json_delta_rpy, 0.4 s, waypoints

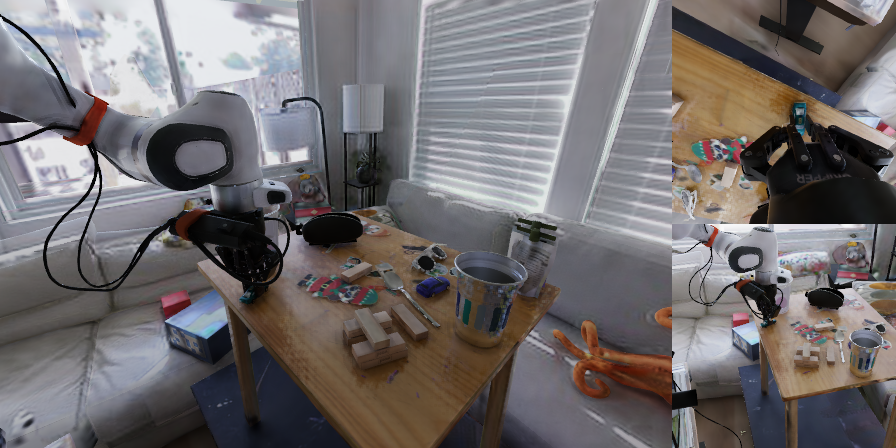R 430 90 20, 1 0 -100, -36 93 0, 23. Camera 203 -382 355, 64 67 -38, 71 -70 -3

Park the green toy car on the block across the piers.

{"arm": {"position": {"x": 3.9, "y": -12.4, "z": 52.2}, "rotation": {"roll": 0.3, "pitch": 0.2, "yaw": 5.1}, "grip": 0.00}}
